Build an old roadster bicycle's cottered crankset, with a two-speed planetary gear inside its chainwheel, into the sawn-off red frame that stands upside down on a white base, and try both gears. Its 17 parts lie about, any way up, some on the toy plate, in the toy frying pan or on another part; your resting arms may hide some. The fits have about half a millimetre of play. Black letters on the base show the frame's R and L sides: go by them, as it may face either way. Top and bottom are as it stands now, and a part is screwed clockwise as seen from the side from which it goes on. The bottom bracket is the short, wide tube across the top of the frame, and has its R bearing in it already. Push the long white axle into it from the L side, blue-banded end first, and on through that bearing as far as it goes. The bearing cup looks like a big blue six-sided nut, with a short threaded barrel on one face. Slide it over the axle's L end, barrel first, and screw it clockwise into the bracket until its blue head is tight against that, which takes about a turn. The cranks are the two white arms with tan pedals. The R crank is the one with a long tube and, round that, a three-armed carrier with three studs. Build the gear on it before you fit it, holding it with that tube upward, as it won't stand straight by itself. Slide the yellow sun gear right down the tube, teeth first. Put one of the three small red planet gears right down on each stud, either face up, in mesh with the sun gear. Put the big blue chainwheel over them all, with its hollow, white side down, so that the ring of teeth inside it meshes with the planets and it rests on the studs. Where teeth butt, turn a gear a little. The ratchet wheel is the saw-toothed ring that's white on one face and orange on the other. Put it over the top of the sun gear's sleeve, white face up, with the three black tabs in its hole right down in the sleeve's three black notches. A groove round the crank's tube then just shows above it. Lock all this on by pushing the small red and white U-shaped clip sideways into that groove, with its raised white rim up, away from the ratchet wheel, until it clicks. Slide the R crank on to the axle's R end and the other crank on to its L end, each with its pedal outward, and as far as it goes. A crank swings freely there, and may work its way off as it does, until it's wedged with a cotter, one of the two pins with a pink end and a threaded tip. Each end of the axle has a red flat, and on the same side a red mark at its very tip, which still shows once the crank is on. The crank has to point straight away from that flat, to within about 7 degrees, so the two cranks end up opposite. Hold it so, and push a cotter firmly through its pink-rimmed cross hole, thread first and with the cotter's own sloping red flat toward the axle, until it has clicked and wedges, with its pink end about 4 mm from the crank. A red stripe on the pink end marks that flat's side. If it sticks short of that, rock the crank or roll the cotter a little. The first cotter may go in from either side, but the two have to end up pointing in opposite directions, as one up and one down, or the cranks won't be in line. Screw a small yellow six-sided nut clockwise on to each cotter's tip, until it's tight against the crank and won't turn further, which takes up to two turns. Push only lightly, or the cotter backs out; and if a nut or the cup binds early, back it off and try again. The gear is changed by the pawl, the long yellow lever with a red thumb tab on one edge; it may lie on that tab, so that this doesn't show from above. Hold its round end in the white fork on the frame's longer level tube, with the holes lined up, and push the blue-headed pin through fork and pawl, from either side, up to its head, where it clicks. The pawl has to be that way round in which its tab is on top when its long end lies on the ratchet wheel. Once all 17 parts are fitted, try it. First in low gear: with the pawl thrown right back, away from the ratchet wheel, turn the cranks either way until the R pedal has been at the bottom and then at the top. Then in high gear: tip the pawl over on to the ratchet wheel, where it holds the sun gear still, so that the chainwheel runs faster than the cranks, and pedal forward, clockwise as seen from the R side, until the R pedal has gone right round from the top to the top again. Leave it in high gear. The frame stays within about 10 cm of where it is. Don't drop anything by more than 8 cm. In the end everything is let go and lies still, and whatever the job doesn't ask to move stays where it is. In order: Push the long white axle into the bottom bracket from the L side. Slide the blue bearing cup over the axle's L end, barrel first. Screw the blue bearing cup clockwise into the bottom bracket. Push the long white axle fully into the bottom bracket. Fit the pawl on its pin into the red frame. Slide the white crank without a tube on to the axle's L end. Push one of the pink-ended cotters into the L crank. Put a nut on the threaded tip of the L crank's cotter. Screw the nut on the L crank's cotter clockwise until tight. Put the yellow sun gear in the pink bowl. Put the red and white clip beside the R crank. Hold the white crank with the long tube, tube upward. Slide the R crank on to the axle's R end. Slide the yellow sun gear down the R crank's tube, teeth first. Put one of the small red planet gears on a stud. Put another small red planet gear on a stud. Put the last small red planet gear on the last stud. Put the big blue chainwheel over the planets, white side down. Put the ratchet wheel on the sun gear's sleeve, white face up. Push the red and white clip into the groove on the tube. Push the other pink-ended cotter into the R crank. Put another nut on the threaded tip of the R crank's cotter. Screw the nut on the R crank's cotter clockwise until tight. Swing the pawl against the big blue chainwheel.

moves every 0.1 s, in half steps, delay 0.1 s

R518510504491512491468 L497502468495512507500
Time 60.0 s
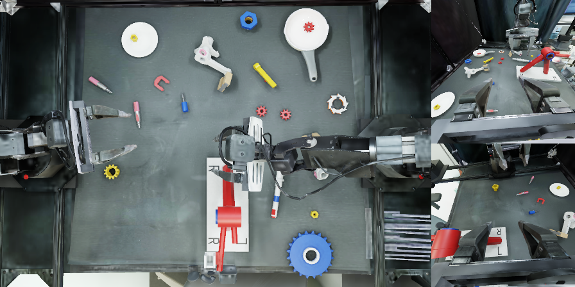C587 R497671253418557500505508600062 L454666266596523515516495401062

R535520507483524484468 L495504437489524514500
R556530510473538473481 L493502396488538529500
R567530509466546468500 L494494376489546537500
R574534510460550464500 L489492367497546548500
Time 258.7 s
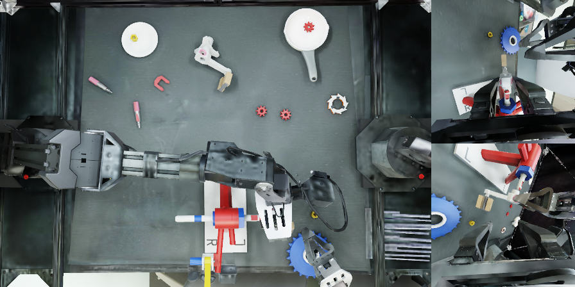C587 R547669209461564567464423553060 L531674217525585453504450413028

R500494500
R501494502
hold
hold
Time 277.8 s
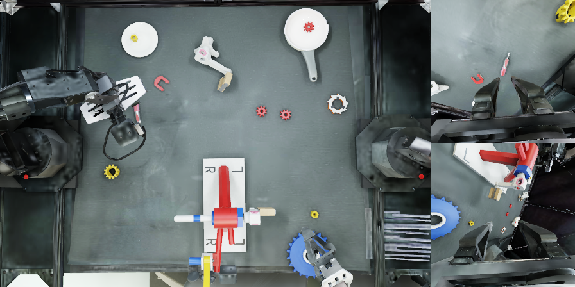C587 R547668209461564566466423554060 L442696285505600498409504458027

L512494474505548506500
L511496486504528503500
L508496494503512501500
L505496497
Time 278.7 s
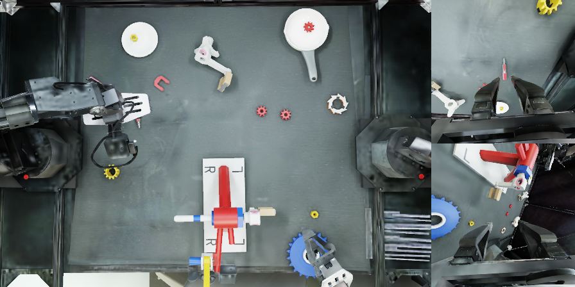C587 R547668209461564566466423554060 L444695281501600500402501483027

hold
hold
hold
L502520499
L501536497
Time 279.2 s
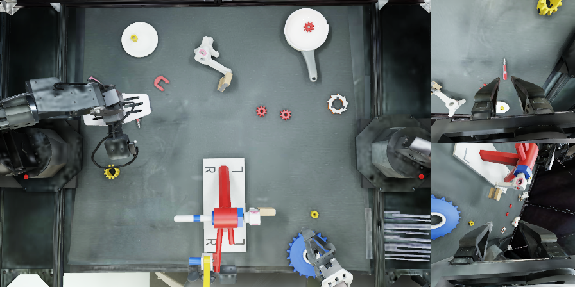C587 R547668209461564566466423554060 L444695281501600500401502483027

L496544496
L490542494
L487538496
L487532496497502504500
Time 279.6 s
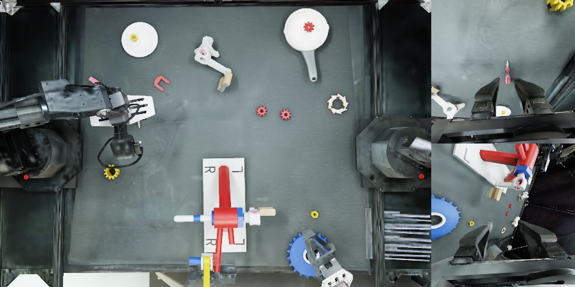C587 R547668209461564566466423554060 L446701281503600501402503483027

L486526494
L487524496
L488524495
L487524496
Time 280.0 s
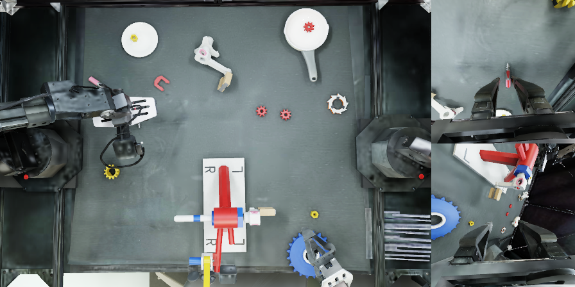C587 R547668209461564566466423554060 L446704281502600500401502484027

L487524496
L487520496
L487514496
L486510494
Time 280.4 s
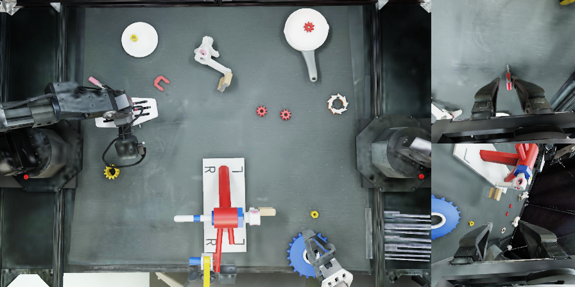C587 R547668209461564566466423554060 L446706281502600500401502484027

L487508496
L487508496
L487506496
L488504495
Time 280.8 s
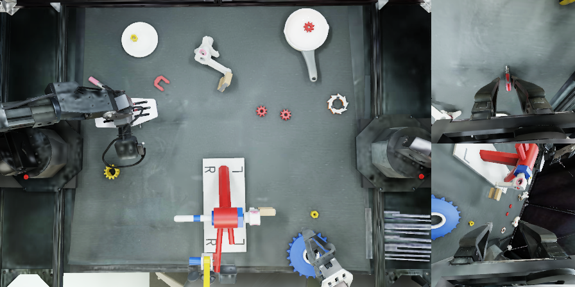C587 R547668209461564566466423554060 L445707280502600500401502484027

L495502498
hold
hold
hold
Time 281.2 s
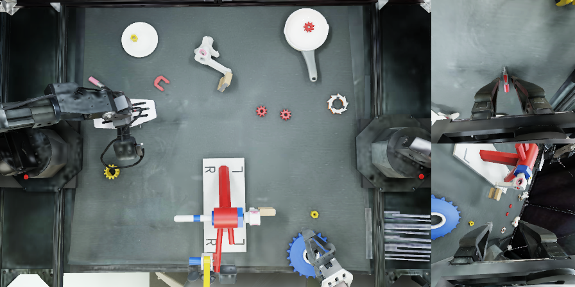C587 R547668209461564566466423554060 L444708280501600500401501484027

hold
L500498500500500500474
L500500500500500500474
L501498502502500499487
L498500501500500500490
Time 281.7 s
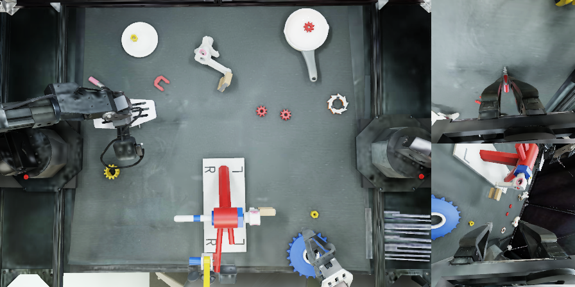C587 R547668209461564566466423554060 L444708280501600500401501484012

L500500500500500500490
L500500500500500500490
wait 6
L501474502
L500452500
L504436503
L508434503
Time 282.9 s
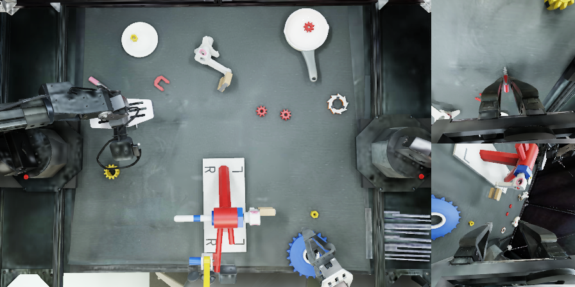C587 R547668209461564566466423554060 L443703280500600500401500484012

L511456504
L511476504
L511490504
L511492504
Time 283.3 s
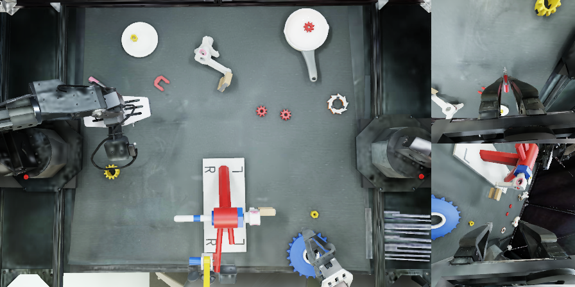C587 R547668209461564566466423554060 L443697279500600500401500484012

L511494504
L511494504
L508496503
hold
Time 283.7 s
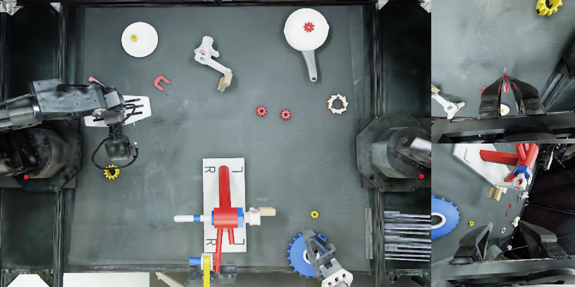C587 R547668209461564566466423554060 L444697280501600500401501484012

hold
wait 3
R491496509488506499500 L506496499506514504490
R483490520477512498500 L513492498514528506490
R468480534462522499500 L521488494523548511490
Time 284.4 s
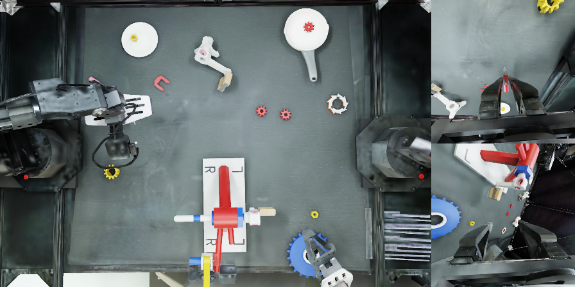C587 R547668210462566565466425556060 L445696281500600502401501487012

R457474544452528502500 L529484490530560514490
R453472548446532505500 L531484491532566515490
R447472547444532508500 L532482493532568515490
R445474546445532510500 L532482493532568515490
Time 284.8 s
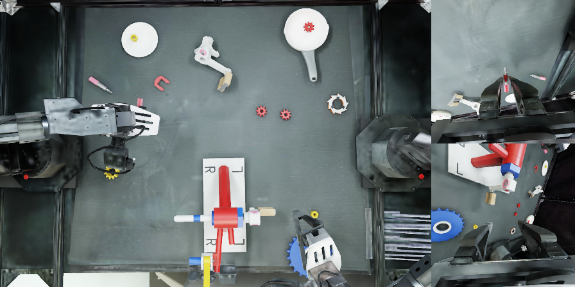C587 R541664218471582550478443579060 L449693279497598520403492521012

R443474547445534512500 L533480495532566515490
R438476551445536516468 L533480495535566516490
R435476553447536520468 L533480495534566514490
R432480556450536521480 L532480493534568514490
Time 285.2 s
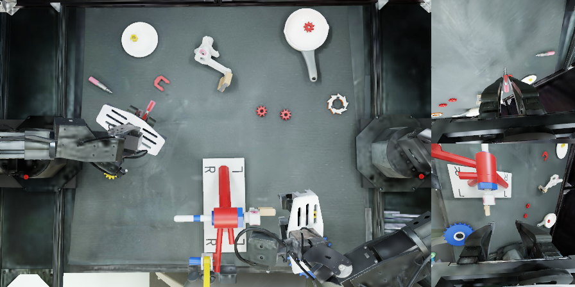C587 R531661227474592528500471596040 L455690278500592539419477554012

R431480559451536522500 L532480493534568514490
R429486563452536524500 L530484494535568516490
R426488566455538527500 L526486494534566519490
R426496571455540527500 L524488495534566519490
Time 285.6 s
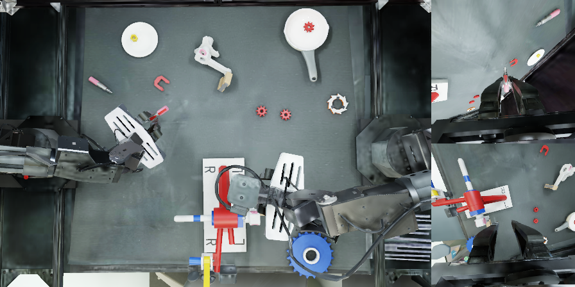C587 R520659238466594508524501597029 L462685277512583554448459575012

R424502572457540526500 L526488494536566518490
R421510575460540527500 L525488492536568518490
R422518577462540526500 L526484489536568518490
R421522580464540527500 L527482491535568516490
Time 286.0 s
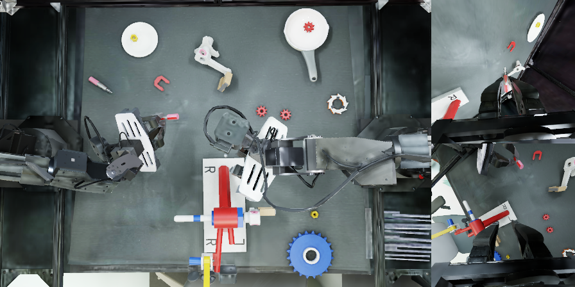C587 R507659250451587495544530585029 L467682276528573562483440578012

R422528582466540526500 L529482490535568516490
R426538575472538521500 L527484491535568516490
R429544565476534519500 L526486489535566516490
R440544541486520512500 L520488490530556514490
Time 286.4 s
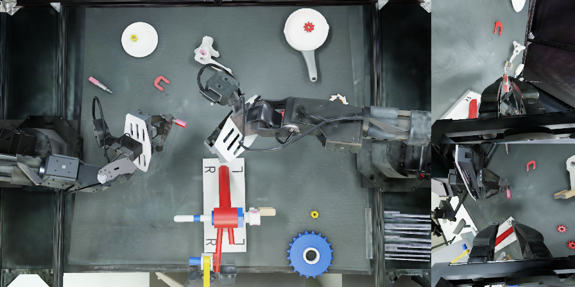C587 R494664262438578492556551565029 L473679274547564561518426565012

R449540523493512508500 L514490493523546511490
R467522510498504505500 L504498498515526508490
R480506505 L496502502509512504490
R487494504 L495504503506506504490
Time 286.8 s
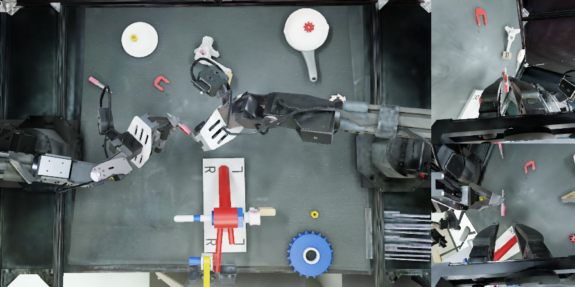C587 R488671266436576493559556558029 L476677273558560556534421550012

R489490505 L493506504504504504490
R491492504 L491506504504504504490
R493494504 L490506503
R495498503 L494506501
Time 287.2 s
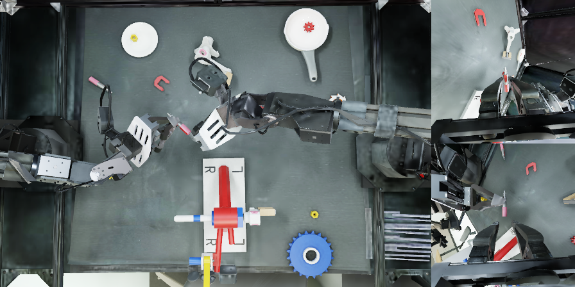C587 R487671266435575493558556559029 L476677273558560556535420549012

R497496504
hold
hold
hold
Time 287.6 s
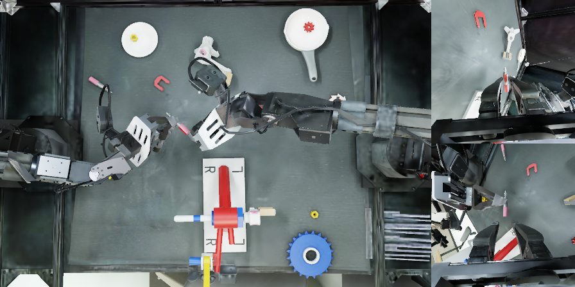C587 R487670266434575493558557559029 L475677273558560556536420548012

hold
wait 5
R487512502500502500500
R479522504
R475524504501504502500
